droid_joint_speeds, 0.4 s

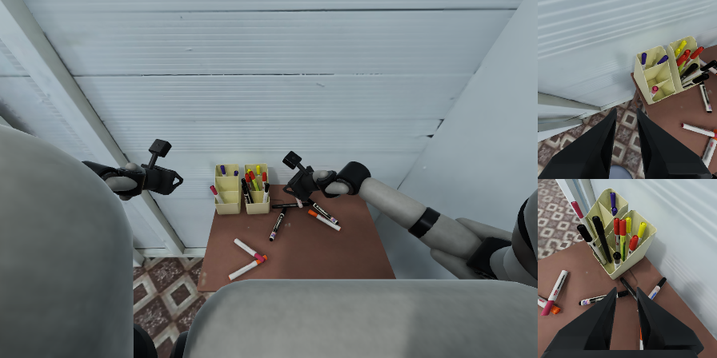R joints -17 36 -38 -114 20 44 -17, 527 -6 150, 44 58 -68, 82 -57 3, 30. L joints -63 72 -87 -88 77 2 -9, 509 353 204, 66 -25 -71, -35 -94 0, 29. Torso joints 703. Base. Camera 63 58 665, 70 0 -72, 0 -100 0

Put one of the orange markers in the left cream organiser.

[-0.35, -0.02, -0.13, 0.34, 0.00, 0.56, -0.24, 0.65, 0.00, 0.00, 0.00, 0.00, 0.00, 0.00, 0.00, 0.66, 0.000, 0.000, 0.000, 0.000]
